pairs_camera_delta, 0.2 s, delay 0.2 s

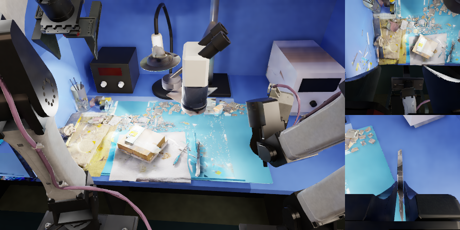R 282 62 714, 45 -19 87, 88 26 -40, 12. L -226 -148 571, 7 36 93, 100 1 -7, 87. Camera 548, -3 -77 -63

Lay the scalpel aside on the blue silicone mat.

R: position x=+16 y=-2 z=+13 rotation rx=+1.1 ry=+2.5 rz=+3.2 grip=-7 | L: position x=+0 y=+0 z=+0
